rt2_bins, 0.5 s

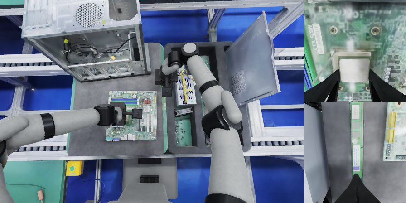R 516 -95 32, -21 0 -98, 1 100 0, 0. L 364 118 23, 0 0 -100, -100 1 0, 39. Base. Camera 260 -39 770, 23 1 -97, -1 -100 -1

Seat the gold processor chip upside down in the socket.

0 128 128 128 128 128 128 255 128 126 127 129 128 126 101 128 128 128
